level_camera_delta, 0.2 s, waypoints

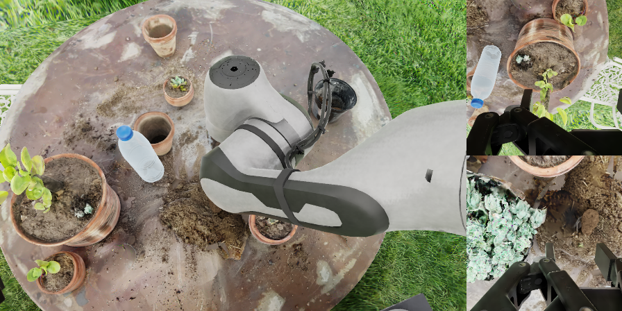R -8 677 262, -3 100 -5, -79 -5 -62, 50. L -354 452 5, -16 88 45, -93 2 -36, 89. Camera 841, 0 91 42, 100 0 0

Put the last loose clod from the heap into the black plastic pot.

R477519476499506503499
